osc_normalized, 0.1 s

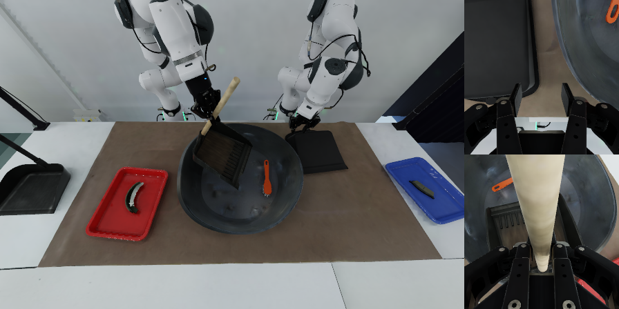R 518 -76 377, 26 34 -90, 82 -57 3, 21. L 389 327 186, -9 0 -100, 2 -100 0, 54. Camera 977 -40 803, -58 4 -81, 3 100 3

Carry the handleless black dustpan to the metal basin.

[0.001, 0.029, 0.037, -0.046, 0.016, -0.018, 1.00, -0.044, 0.053, -0.013, 0.002, 0.003, 0.011, -0.36]
